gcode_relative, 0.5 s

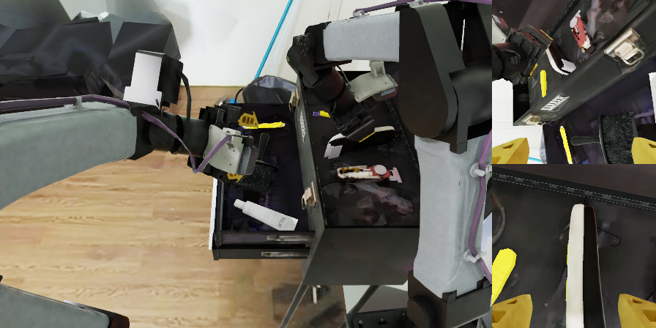R 401 -243 75, 10 -64 -76, -99 -14 0, 56. L 286 8 150, 20 -83 -52, -63 30 -71, 65. Camera -79 45 563, 62 -6 -78, -10 -100 0

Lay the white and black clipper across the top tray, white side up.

T1 G91 G1 X-4.9 Y-0.5 Z-38.4 A0.0 B0.2 C0.0 S56.3
T2 G91 G1 X0.0 Y0.0 Z0.0 A0.0 B0.0 C0.0 S66.0
